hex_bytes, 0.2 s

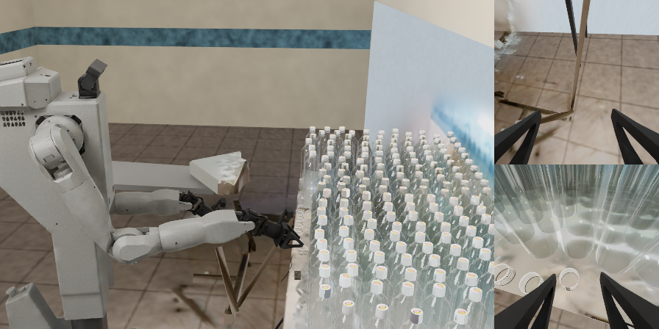R 190 932 1724, 88 45 11, 12 0 -99, 56. L -103 1090 2167, 75 64 16, 9 13 -99, 89. Base. Camera 992, 0 34 94, 100 0 0

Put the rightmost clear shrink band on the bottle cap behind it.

7F68128487F87F97FC61F800800800800800800038800800800
